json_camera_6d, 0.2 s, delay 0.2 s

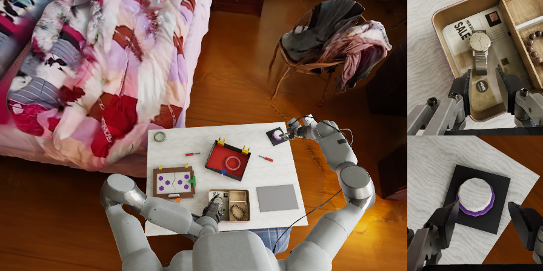R 438 -14 1444, -31 3 95, 78 -56 27, 57. L 57 353 1267, 15 4 99, 94 30 -16, 27. Camera 1391, -1 -44 -90
{"right": {"position": [0.438, -0.014, 1.444], "rotation": [-0.543, -0.826, -0.151, 0.780, -0.563, 0.273], "gripper": 0.057}, "left": {"position": [0.057, 0.353, 1.267], "rotation": [0.304, -0.953, -0.009, 0.941, 0.301, -0.157], "gripper": 0.027}}

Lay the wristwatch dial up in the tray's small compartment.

{"right": {"position": [0.438, -0.014, 1.444], "rotation": [-0.543, -0.826, -0.152, 0.780, -0.563, 0.273], "gripper": 0.058}, "left": {"position": [0.054, 0.357, 1.267], "rotation": [0.248, -0.969, 0.006, 0.961, 0.246, -0.126], "gripper": 0.028}}
